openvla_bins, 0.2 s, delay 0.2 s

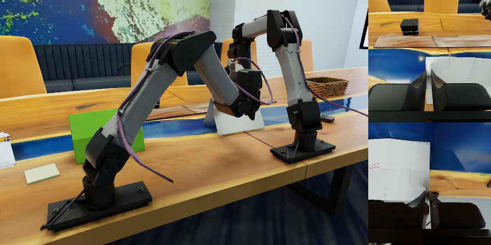R 279 -131 1051, 6 98 16, 90 -12 41, 9. L 122 -77 920, -43 -29 86, 90 -14 41, 9. Camera 363, 0 -94 -33

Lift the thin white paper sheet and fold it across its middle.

128 128 128 128 128 128 0 128 128 128 128 128 128 0
